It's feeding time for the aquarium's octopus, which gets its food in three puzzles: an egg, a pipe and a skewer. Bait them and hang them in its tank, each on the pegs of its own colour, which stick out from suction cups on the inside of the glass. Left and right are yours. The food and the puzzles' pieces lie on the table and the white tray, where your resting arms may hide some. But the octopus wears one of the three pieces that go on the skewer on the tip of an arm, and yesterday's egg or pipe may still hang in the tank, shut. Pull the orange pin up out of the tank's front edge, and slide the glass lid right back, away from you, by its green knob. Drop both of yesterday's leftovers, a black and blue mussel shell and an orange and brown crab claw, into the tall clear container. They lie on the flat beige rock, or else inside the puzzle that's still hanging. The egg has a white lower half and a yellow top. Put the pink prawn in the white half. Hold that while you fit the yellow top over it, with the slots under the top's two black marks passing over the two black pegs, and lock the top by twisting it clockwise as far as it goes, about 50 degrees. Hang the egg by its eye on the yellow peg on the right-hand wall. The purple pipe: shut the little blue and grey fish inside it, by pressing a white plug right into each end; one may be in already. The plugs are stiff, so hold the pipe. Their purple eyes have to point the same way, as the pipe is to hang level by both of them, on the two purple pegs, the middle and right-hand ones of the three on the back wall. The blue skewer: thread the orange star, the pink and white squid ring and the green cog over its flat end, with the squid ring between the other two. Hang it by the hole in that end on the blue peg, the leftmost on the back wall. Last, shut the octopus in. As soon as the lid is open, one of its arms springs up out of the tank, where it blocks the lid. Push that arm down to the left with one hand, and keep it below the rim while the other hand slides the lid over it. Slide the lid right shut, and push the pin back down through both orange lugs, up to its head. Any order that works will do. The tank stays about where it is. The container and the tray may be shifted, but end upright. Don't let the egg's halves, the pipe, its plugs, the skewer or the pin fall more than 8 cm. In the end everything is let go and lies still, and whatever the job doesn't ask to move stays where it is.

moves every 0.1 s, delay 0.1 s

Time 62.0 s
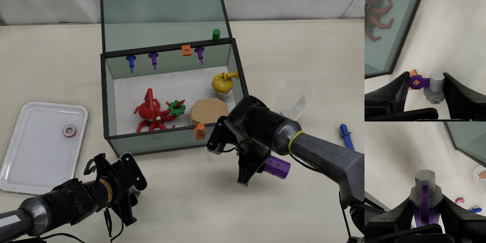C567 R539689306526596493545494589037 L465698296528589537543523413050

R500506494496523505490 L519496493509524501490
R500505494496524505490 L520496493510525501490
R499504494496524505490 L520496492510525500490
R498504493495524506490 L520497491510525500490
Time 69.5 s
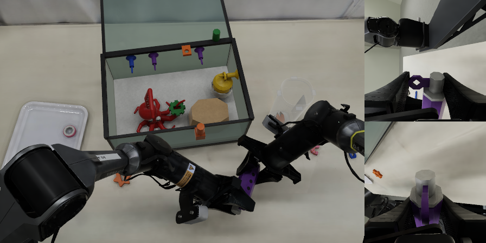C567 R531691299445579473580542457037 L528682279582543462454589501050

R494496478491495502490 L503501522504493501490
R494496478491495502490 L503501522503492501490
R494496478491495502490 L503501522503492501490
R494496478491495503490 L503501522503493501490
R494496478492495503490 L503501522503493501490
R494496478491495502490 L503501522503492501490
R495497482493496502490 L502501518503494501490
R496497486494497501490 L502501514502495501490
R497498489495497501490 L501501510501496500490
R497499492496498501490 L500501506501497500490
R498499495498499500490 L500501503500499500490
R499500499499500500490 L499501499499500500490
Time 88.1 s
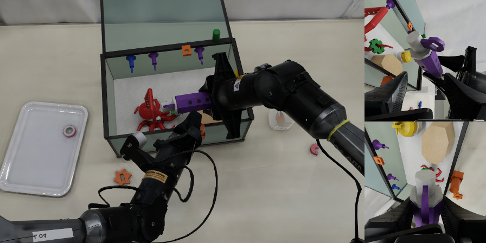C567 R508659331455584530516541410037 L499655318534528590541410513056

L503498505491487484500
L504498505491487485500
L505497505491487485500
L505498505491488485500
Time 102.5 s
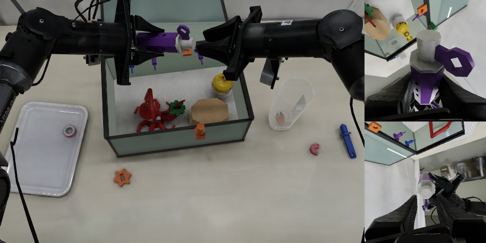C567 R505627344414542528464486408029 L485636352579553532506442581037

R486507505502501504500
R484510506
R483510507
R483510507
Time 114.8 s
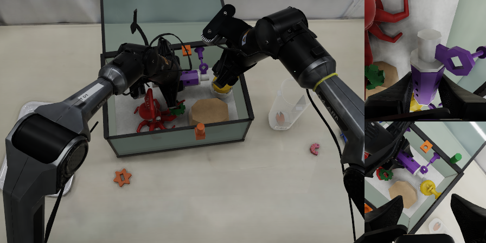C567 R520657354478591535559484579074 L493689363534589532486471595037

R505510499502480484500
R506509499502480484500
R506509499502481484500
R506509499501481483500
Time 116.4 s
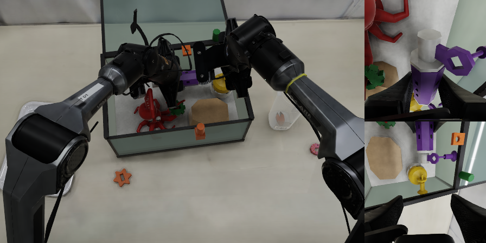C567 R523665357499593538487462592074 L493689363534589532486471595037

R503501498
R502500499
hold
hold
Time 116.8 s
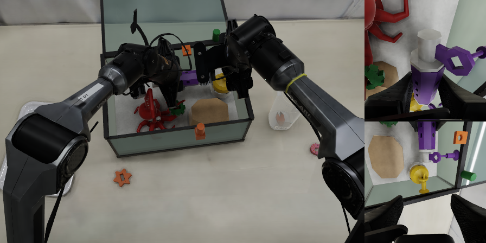C567 R523666356500593537486464592074 L493689363534589532486471595037

hold
hold
L499501501499501500490
L499501503497501500490
L499501502
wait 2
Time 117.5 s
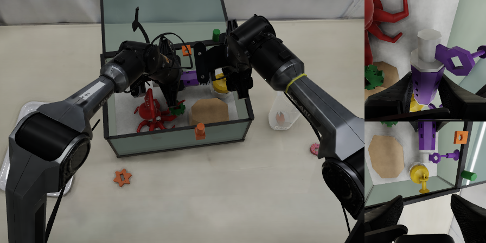C567 R523666356500593537486464592074 L493690363533590530488473596037

hold
hold
hold
hold
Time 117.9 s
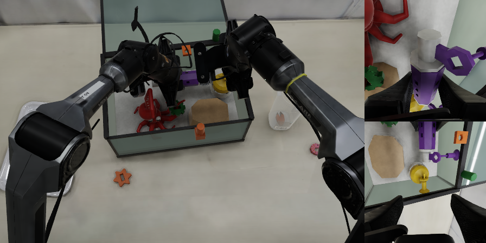C567 R523666356500593537486464592074 L493690363533590529488473596037

hold
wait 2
L499500501500499501490
L499499501500497501490
hold
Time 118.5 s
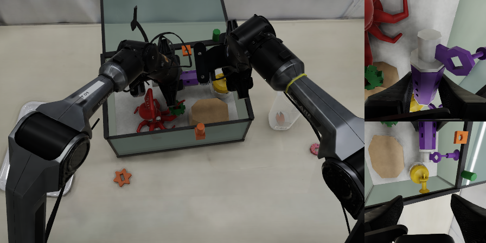C567 R523666356500593537486464592074 L493690363534590529487474596037

hold
L499500503
L499500504
L499501505
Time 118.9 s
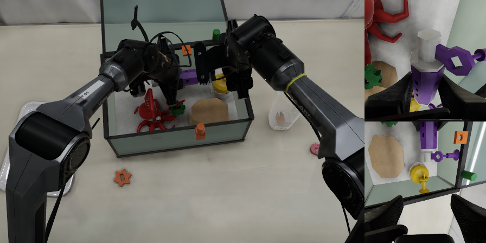C567 R523666356500593537486464592074 L493689364533590530485474595037

L499502505
L498502505
L497501505
L497501506
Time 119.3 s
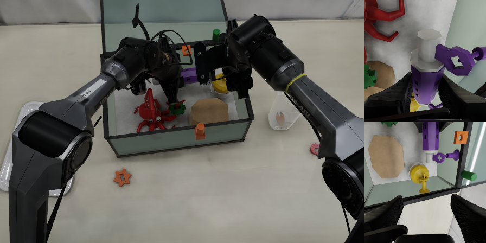C567 R523666356500593537486464592074 L493690365533590530485474595037

L497501507
L498502507
L498503507
L498503504
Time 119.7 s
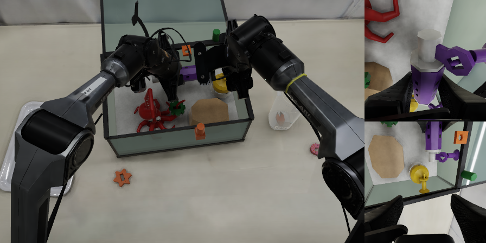C567 R523666356500593537486464592074 L493690367533590530485474595037

L498502502
L498501501
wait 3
R497514504497501500500 L499500501501501501514
R494528509494501501500 L499500500501501500509
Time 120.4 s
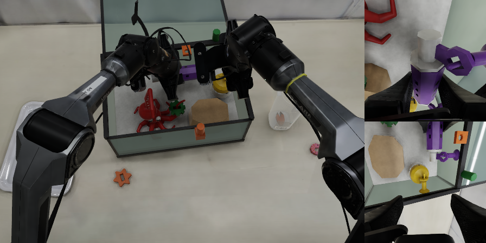C567 R523666356500593537486464592074 L492691368533590530485474595037

R492535511492502502500 L499500500500500500507
R493541513491501502500
R494541514491500502500
R495538514492499502500
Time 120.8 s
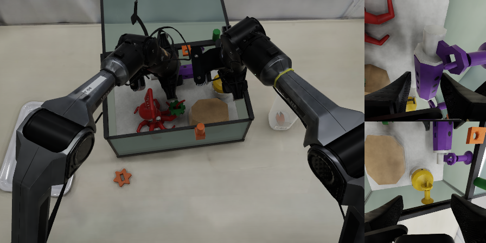C567 R522676359501596529487471595074 L492691368533590530486473595046

R496525510495499501500
R497513506 L497493496
R497504503 L495488494
R497502502 L494484493
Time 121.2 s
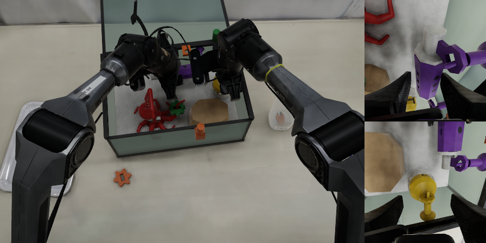C567 R522684361501597524486476596074 L492690368533589530485473595046

R497502502 L495489494
R498503502 L495491494
R498503501 L494493494
R499503500 L494493494
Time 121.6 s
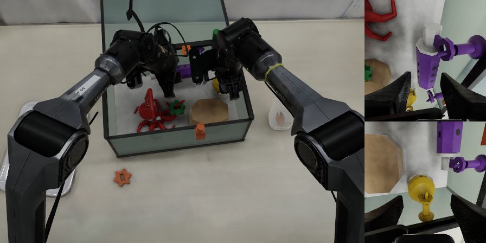C567 R521684361500597524486476596074 L491685367533589531485473595046

L494493494
L495493494
L495493494
L495494495
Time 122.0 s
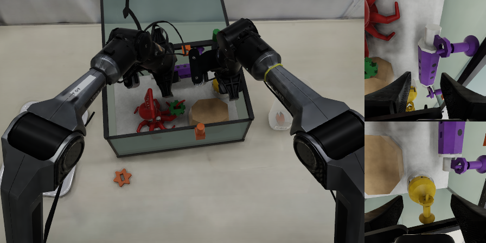C567 R521684361500597524486477596074 L490683366533589531485473595046

L496497496
L497499497
L498501497
L498501497
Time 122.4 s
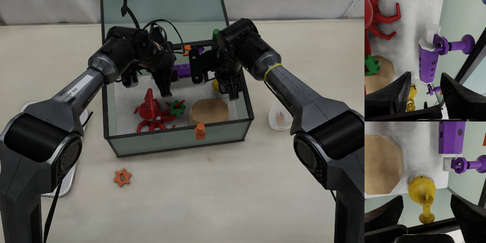C567 R521684361500597524486477596074 L489681365533589531485473595046

L498501498
L498501497
L498501498
L499501499
L499500500
hold
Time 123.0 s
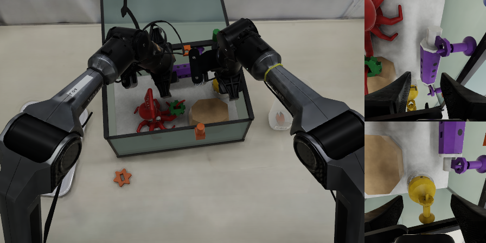C567 R521684361500597524486477596074 L489682365533590530485474595046

R500507502 L503490489501497495509
R500515504 L507480478501493489509
R500516505 L510478479501492488500
R500517506 L512477476504494487512
R499518505 L513479470507497487512
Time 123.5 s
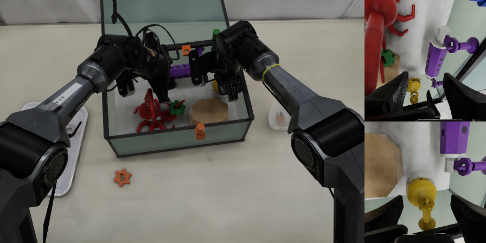C567 R521688362500597523486477596074 L488677358537587533477474594057

R500517505 L511481469507499489506
R500515504 L510482467510502491513
R500512504 L508482466513503492513
R500510503 L507484466514504493506
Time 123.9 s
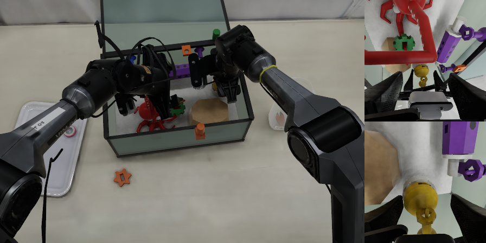C567 R521692363500597523486477596074 L491671347545580539474470592074

R500507502 L506485465515504495500
R500505501 L505485464516505496500
R500503501 L504486464516505497500
R500503501 L502486464517505498500
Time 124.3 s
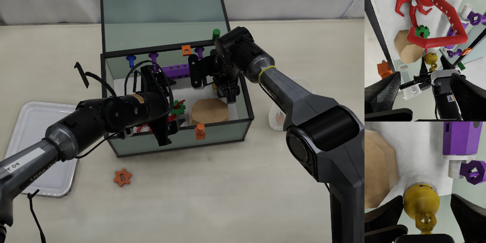C567 R521694364500597523486477596074 L492666333551571548478457587077

R500503500 L501486463518505498500
R500503501 L500488467517505499500
R500502500 L499488468517506499500
L498487466518506500500
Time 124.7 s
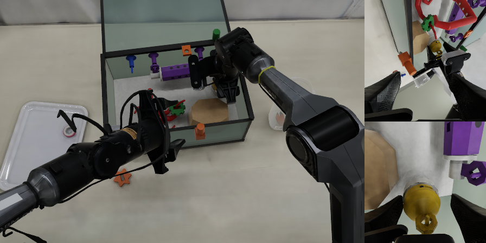C567 R521694364500597523486477596074 L492662320556561556484442580077

L499488470516506500500
R500500500500500501460 L498488470517507501500
R500499501500500501460 L497489470516506501500
R500499501500500501460 L496490472515505501500
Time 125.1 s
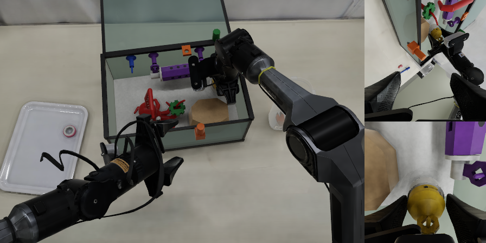C567 R521695364500597523486477596055 L492659308561551561491429569077

R500499500500500500460 L496491477513504501500
R500499500500500500460 L496492482511504501500
R500499500500500500460 L496493486509503501500
L497495489508503501500
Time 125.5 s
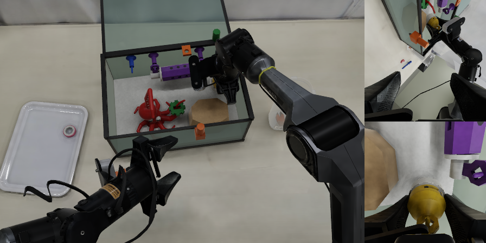C567 R521695364499597523486477596051 L492656299565544562497420560077

L497496491506502501500
L498497493505501501500
L498497493505501501500
L498498495505500500500
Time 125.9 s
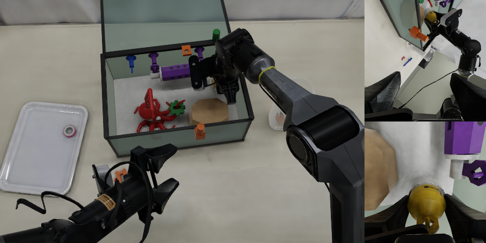C567 R521695364499597523486477596051 L491655295567540562499417555077

L498498498504500500500
L499498501
R500496500 L500498502
R500493500 L500499502
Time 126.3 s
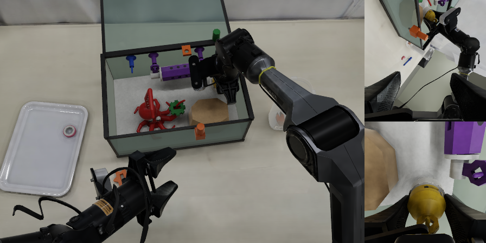C567 R521695364499597523486477596051 L491655293567539563499415553077

R500494500 L500499502
R500494501
R500495501
R499496500
R499496500
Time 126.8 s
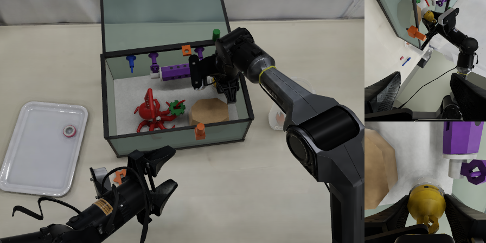C567 R521694364500597523486477596051 L491654294567538564499415552077

R499496500
R499496500
R499497500
R499497500
R499497500
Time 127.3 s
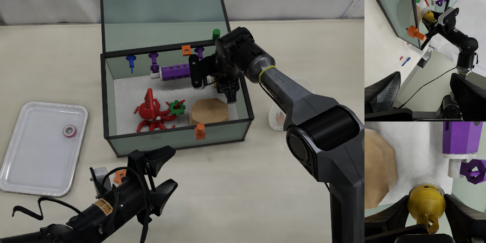C567 R521694364500597523486477596051 L491654294567538564499414552077

R499497500
R500498501
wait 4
R499500498
R498500497
R499500497
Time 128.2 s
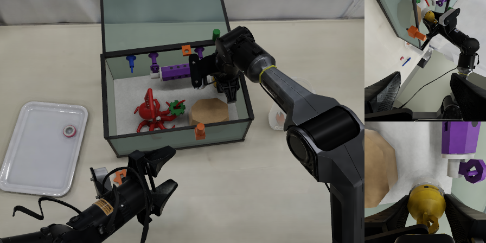C567 R521693364500597523486477596051 L491654294567538564499415552077

R500501498
R497500498
R494500498
R493499498
R490499498
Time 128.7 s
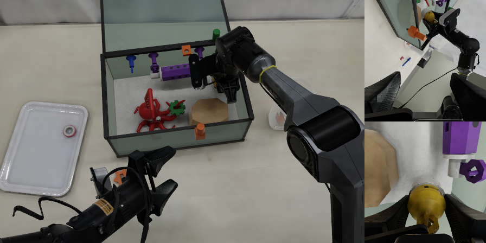C567 R521693364500597523486477596051 L491654294567538564499415552077

R488498498
R487498499
R500500500
R500500500
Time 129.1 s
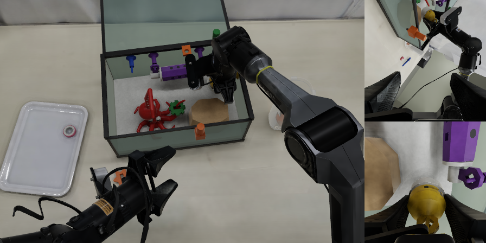C567 R519693363500597523486478596051 L491654294567538564499415552077

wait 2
R499501501
R497503501
R494502500
R491501500
R489501499
R488501497
R491502497
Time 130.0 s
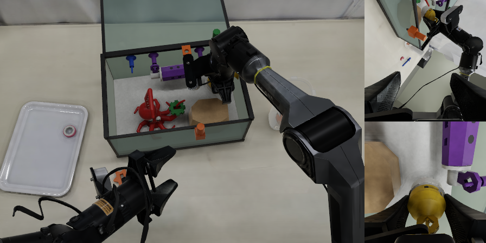C567 R517692363499597523486477596051 L491654294567538564499415552077

R491502496
R490502495
R493502497
R494501497
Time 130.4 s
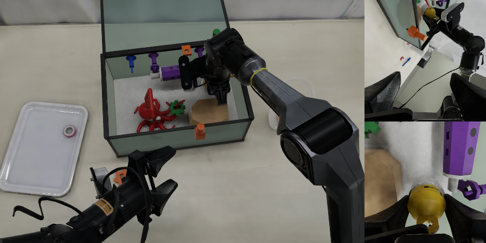C567 R514692362499597523486477596051 L491654294567538564499415552077

R493500497
R495500497
R496501498
R499502499
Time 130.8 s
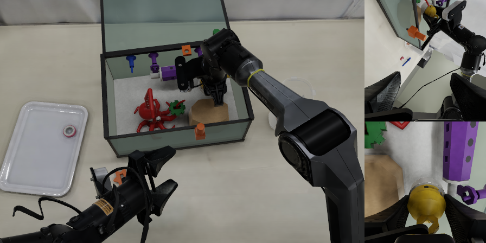C567 R512691361498597523486477596051 L491654294567538564499415552077

hold
R500502500
hold
R500502500
